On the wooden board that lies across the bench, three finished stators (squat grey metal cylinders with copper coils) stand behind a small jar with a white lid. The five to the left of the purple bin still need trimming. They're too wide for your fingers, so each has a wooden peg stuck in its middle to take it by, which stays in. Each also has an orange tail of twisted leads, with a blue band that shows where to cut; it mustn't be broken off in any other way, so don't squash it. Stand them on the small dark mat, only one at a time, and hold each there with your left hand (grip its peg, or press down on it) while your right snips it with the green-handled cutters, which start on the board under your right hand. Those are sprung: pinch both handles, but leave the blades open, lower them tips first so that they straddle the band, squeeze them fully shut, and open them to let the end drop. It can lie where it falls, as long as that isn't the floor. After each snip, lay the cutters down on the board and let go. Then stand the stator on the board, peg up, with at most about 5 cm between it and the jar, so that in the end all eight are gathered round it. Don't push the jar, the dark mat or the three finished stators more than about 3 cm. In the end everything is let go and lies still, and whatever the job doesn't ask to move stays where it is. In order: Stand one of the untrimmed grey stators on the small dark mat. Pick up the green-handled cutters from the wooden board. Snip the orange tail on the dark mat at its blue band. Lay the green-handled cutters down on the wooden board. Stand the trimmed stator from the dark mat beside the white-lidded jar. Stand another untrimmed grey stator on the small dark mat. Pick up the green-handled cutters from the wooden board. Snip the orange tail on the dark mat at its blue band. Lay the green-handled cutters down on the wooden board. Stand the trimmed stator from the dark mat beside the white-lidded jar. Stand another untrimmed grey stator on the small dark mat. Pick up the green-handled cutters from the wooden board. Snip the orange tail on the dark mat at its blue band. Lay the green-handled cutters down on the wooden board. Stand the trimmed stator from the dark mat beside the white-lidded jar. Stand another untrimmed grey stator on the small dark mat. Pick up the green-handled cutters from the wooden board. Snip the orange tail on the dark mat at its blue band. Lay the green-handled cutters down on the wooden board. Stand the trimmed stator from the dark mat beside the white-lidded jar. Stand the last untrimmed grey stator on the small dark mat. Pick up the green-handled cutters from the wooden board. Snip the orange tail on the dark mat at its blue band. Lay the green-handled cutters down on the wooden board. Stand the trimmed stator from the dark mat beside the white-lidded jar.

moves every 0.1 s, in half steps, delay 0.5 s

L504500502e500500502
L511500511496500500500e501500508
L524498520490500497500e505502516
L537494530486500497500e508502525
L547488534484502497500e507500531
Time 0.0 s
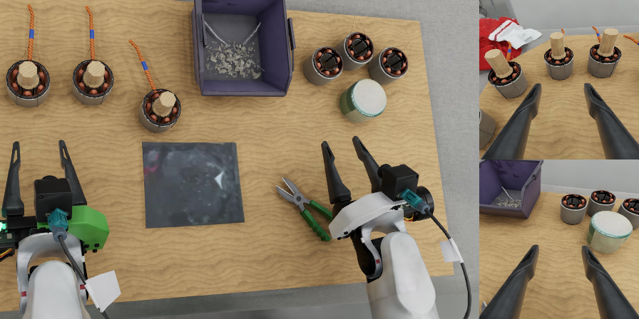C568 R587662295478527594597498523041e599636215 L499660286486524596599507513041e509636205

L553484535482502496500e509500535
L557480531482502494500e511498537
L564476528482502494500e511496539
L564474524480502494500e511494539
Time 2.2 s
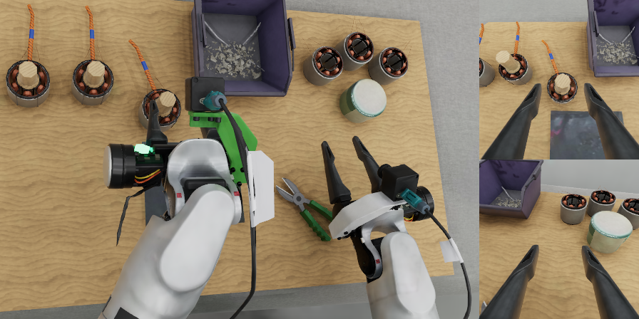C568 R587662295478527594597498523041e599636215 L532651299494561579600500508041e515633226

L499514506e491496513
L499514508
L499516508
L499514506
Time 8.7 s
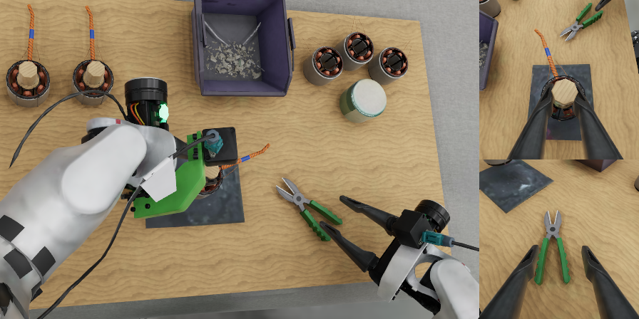C568 R585667274433546558565500576041e623627211 L545654280579561506508500400019e489617241

R499502494 L500508496
L502508496e501486510
L502508496e503484514
L500504502
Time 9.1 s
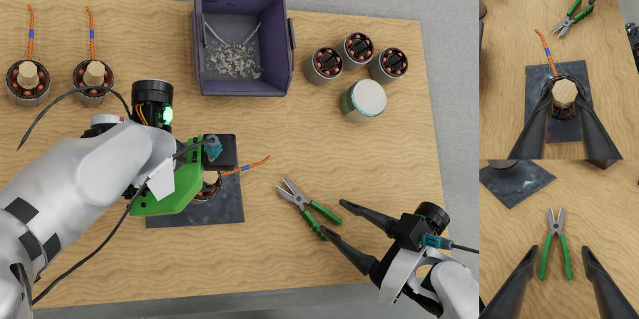C568 R585667272432547557564500577041e625626212 L545657278579562499499500400018e490613245

L500506500
Re507494507 L500506498
Re509494507 L500508498
L502508498e505488512
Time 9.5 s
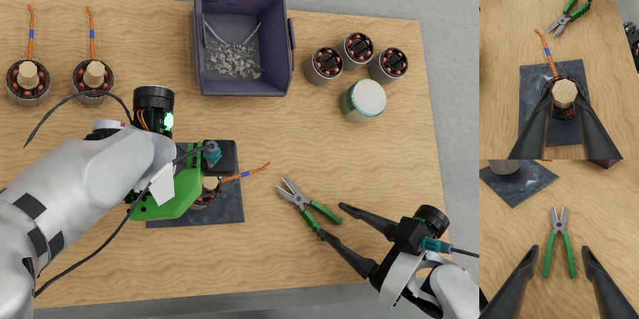C568 R585667272432547557564499577041e626626212 L546659278579562499499500400018e491612246

L502508498e507484515
L500504502
L500504500
L500506500
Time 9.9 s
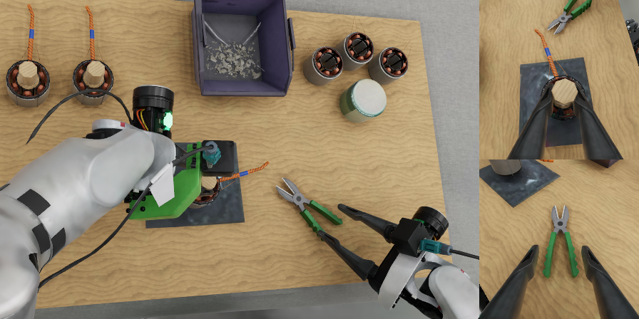C568 R585668271432547557564500577041e626625212 L546659278579562499499500400018e491611247

L500508500
L500508498
L500506498e507490509
L500504498e507490511
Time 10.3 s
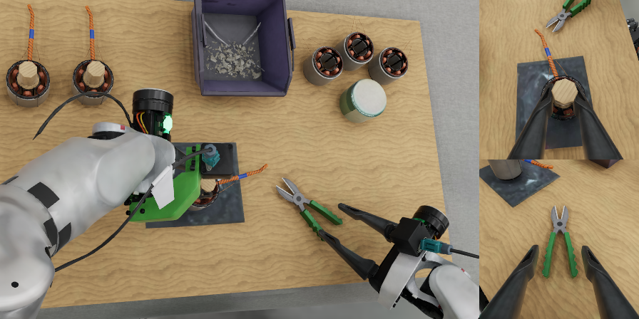C568 R585667272432547556564500577041e626625212 L546661277579562499499500400018e492610248

hold
hold
hold
hold
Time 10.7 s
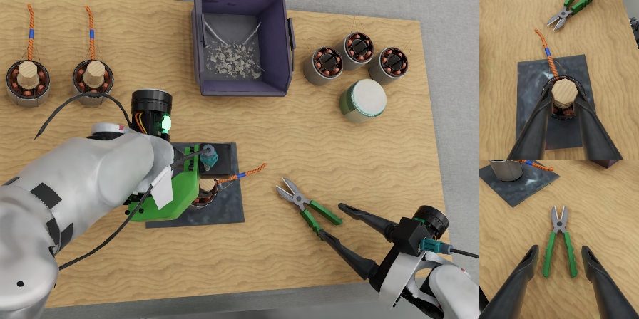C568 R585667272432547557564500577041e627625212 L546662278579561499499500400018e493610249

R502510498500498500500
R504522496500496500500
R505524494
R502522496
R502518496
R502514496
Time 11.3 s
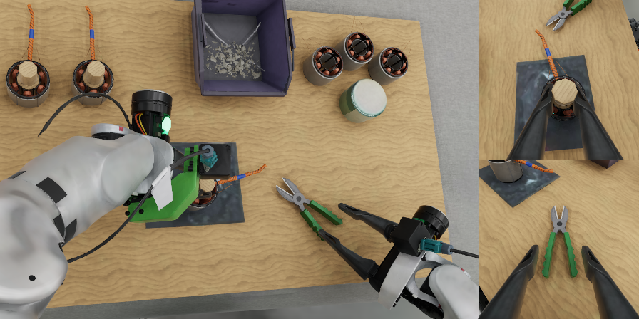C568 R586668272432547556564499577041e626625213 L546662278579561499499500400018e494609250

R500510496
R500506498
R500504498
R500504498
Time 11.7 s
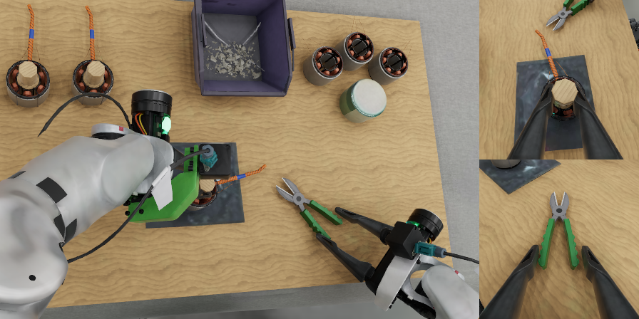C568 R587673271431547556563499578041e625626214 L546662278579561499499500400018e494609250

R498502498500498502495
R498502498500498502495
R498502500500500500495
R498500500500500500495
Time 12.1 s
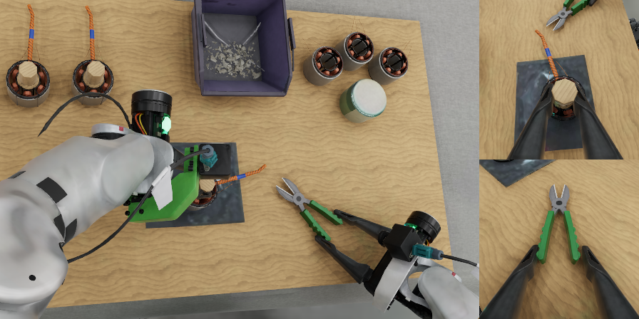C568 R587674270431547556563499578041e625627214 L546662278579561499499500400018e494609250

R498500500500500500495
R498500500500500500495
R498500500500500500495
R500488500500500500508
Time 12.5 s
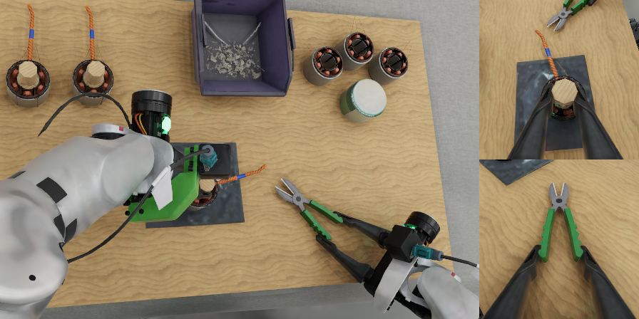C568 R587675270431546555562500578037e625627214 L546662278579561499499500400018e494609250

R500476500
R502474498
R502476498
R502476502500496500500
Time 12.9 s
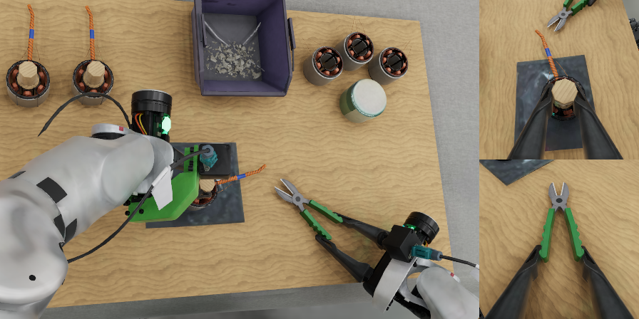C568 R587675270431546555562500578035e625626214 L546662278579561499499500400018e494609250

R504476504500492500500
R501476506500488498500e522482518
R499476508500484498500e524480524
R493478511500480498500
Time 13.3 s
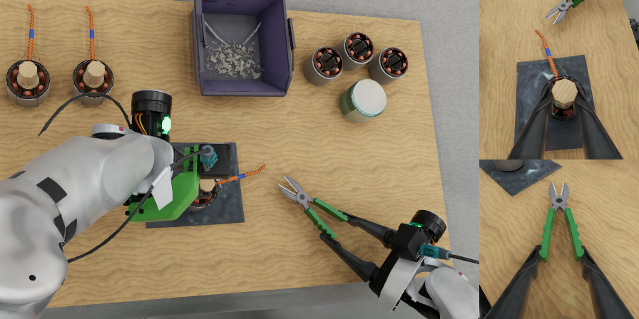C568 R587670270431546555562500578035e627625213 L546662278579561499499500400018e494609250

R489480513498478498500
R485482515497476494500
R485486515495476489500
R483486514495476488500e510482549
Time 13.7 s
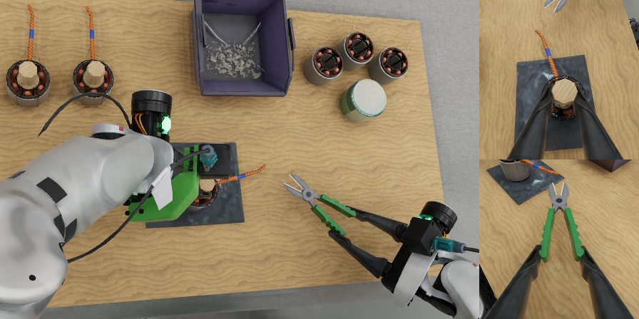C568 R587665271427547550557500582035e630622215 L546662278579561499499500400018e494609250

R484488517495476486500e509478555
R486488519498476482500
R484488517496476482500
R482486516495476484500
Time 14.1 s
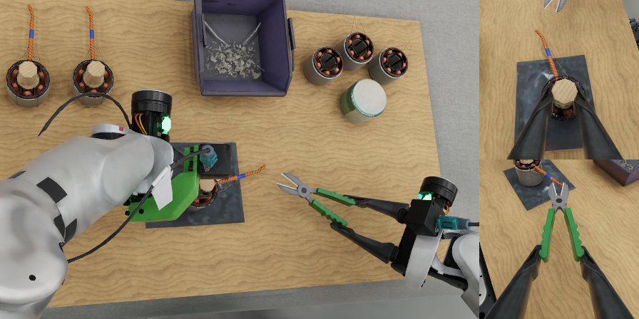C568 R584661273422551536542500591035e632620221 L546662278579561499499500400018e494609250

R484486519497478484500e493482550
R484488517499478484500e493478550
R488486519500478480500
R484486517500480480500
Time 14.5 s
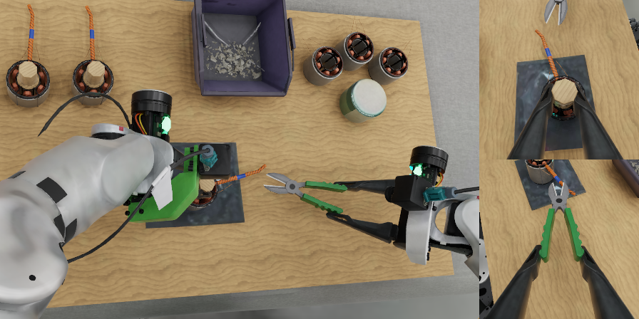C568 R581659276423561520525500597035e633618231 L546662278579561499499500400018e494609250

R482486516502480480500
R483486514502480482500
R485486515502480482500
R487484515502480478500
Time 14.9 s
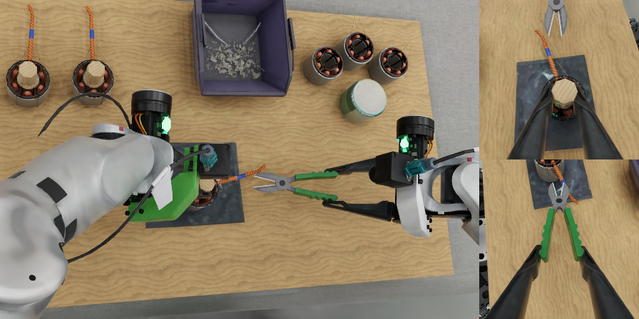C568 R577657280431572504506501600035e630614242 L546662278579561499499500400018e494609250

R485482515504478476500
R485482515506478474500
R485482513507478472500
R483482509509480473500
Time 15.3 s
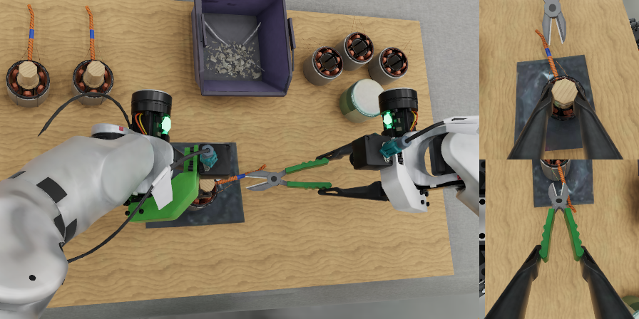C568 R574654282441580496493500600035e627608250 L546662278579561499499500400018e494609250

R483480509510484473500
R482482500509492473500
R482482496511498471500e462462521
R488490497506498482500e475470514
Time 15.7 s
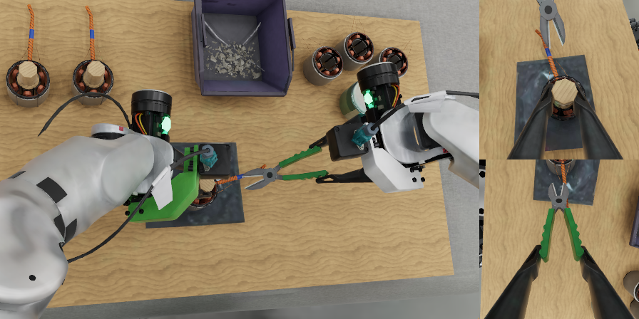C568 R571651284458590490477501597035e621600259 L546662278579561499499500400018e494609250

R496494502
hold
hold
hold
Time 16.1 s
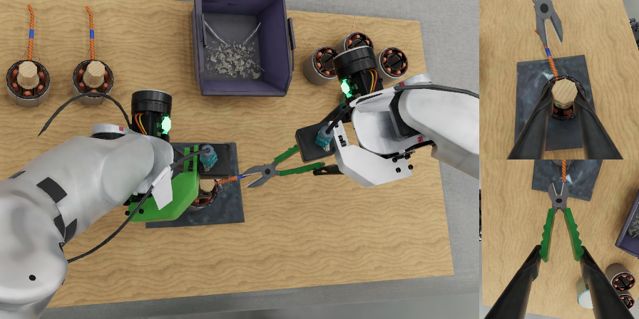C568 R568648285479597493469500595035e615594264 L546662278579561499499500400018e494609250

R500504502
R498508504
R498512504
R498510502
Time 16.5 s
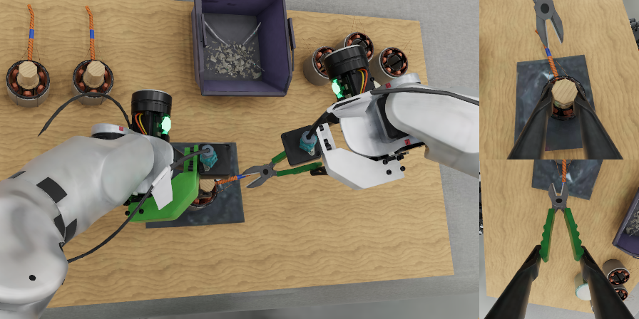C568 R567647285483598494469500595035e612591266 L546662278579561499499500400018e494609250

R498510502
R498508502
R498508500e492488503 Le507488509
R500508500e491486505 Le507486511
R500504504
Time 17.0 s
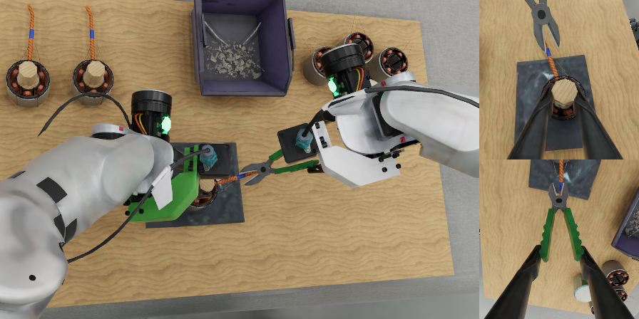C568 R567648286484598494469500595035e611592266 L546662278579561499499500400018e494609250

R498506502
R498506500
R500506500
R500506500 L500502500
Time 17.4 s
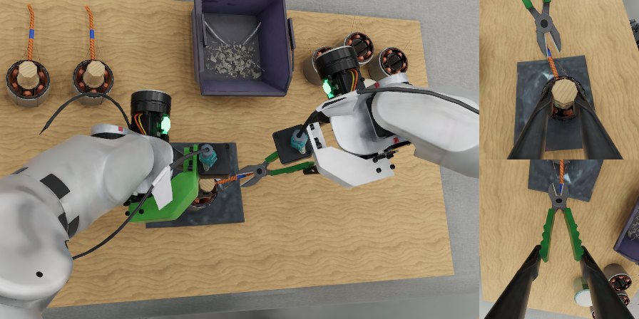C568 R566650286484598494468501595035e610592267 L546662278579561499499499400018e494608251

R498508500e492490503 L500504500
R498508500e490488503 L500506498
R500504502 L500506498e507494507
R500504500 L500506498e509492507
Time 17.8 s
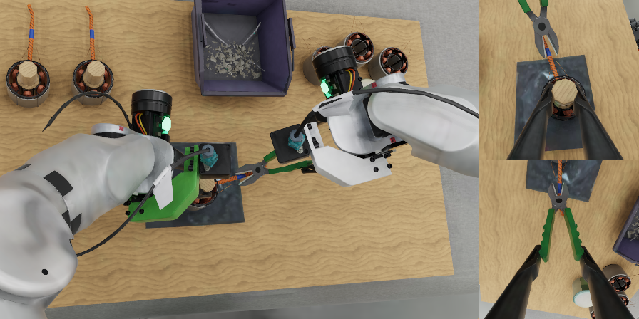C568 R566651286484598494468500595035e609591267 L546662278579562499499500400018e494607251

R498506500 L498506498
R498506500 L498506498
R500506500 L498506498
R500504500 L496506498
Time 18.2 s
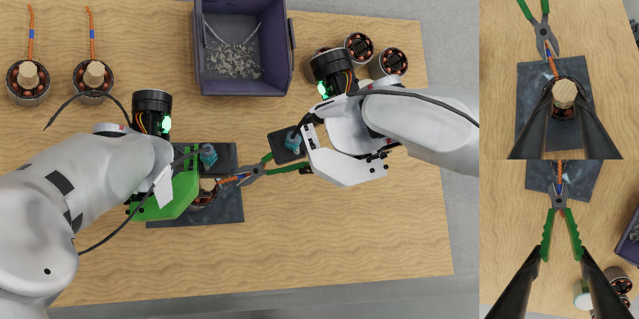C568 R566652286484598494468501595035e607590267 L546662278579561499499499400019e495607251

Re494492501 L496506498
Re494490501 L498506498
L498506498
L496506498
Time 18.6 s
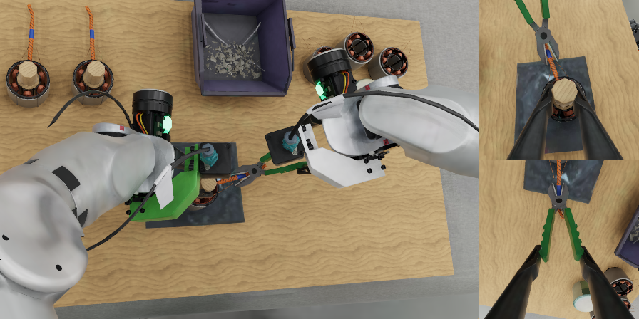C568 R566653287484598494468500595035e607590267 L546662278579561499499499400018e496606252

L496506498
L496506498
L496506498
L496506498
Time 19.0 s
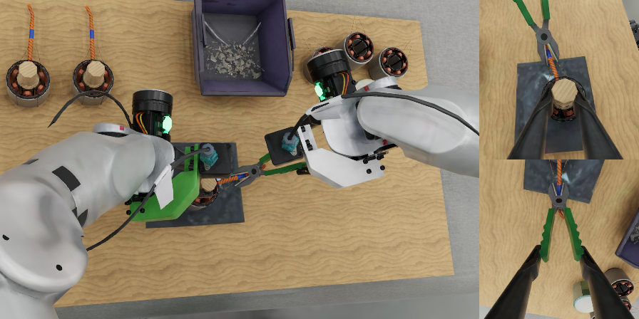C568 R566653286484598494468500595035e606590268 L546662278579561499499499400018e496606252

L498506498
L498506498
L496506498
L496506498
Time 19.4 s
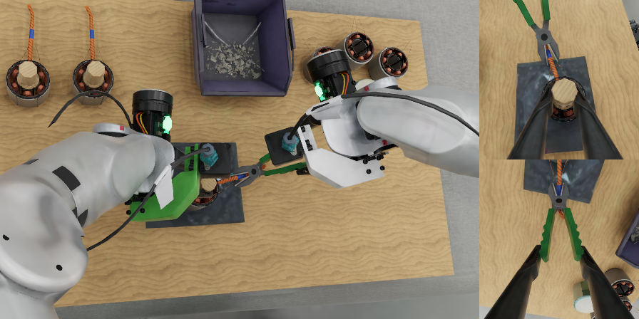C568 R566653286484598494468500595035e606590268 L546662278579561499499499400018e496606252

R500500500500500500490 L496506498
L496506498
R500500500500500500467 L496506498
R500500500500500500470 L496506498
R500500500500500500483 L496506498
R500500500500500500487 L496506498
R500500500500500500487 L496506498
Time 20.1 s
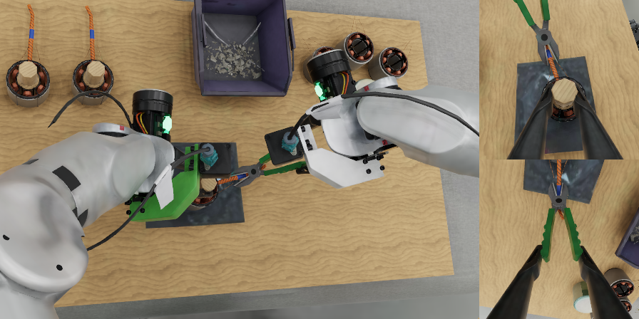C568 R566653286484598494468500595032e606590268 L546662278579561499499499400018e496606252

R500500500500500500487 L496506498
L496506498
L496506498
L496506498
